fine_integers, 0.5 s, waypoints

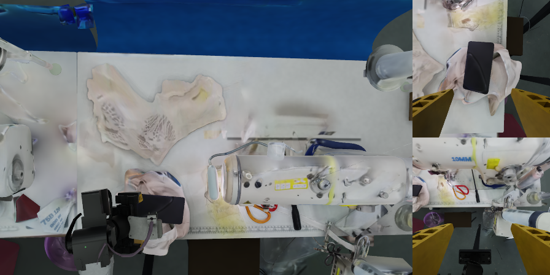R 274 -278 304, 48 0 -88, 0 -100 0, 94. L 422 217 130, -4 -45 -89, -100 -5 7, 94. Camera 677 148 1107, -4 -11 -99, 1 -99 11
27437,-27758,30427,30394,-48,7833,9400,42248,21736,12987,20059,-18678,4080,9400

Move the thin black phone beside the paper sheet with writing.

27437,-27757,30429,30394,-48,7835,9400,43627,20663,12207,18606,-19889,4143,9400
